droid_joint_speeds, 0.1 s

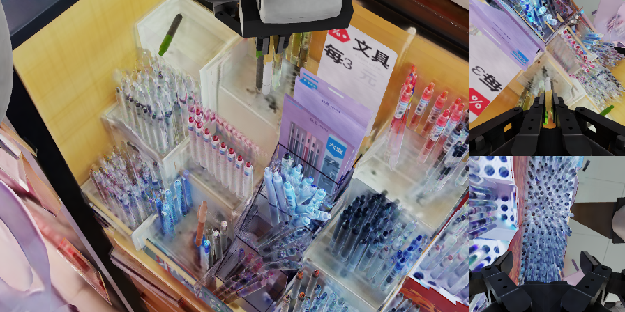R joints 0 -40 -1 -154 0 112 46, 324 -236 294, -3 2 -100, -100 3 4, 85. L joints -6 -13 -4 -120 5 111 87, 505 164 388, 10 8 -99, -60 80 1, 8. Camera 115 -21 914, 41 25 -88, 50 -86 -1

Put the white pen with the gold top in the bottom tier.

[0.00, 0.00, 0.00, 0.00, 0.00, 0.00, 0.00, 0.00, 0.00, -0.03, 0.00, 0.23, 0.00, -0.28, 0.01, 1.00]
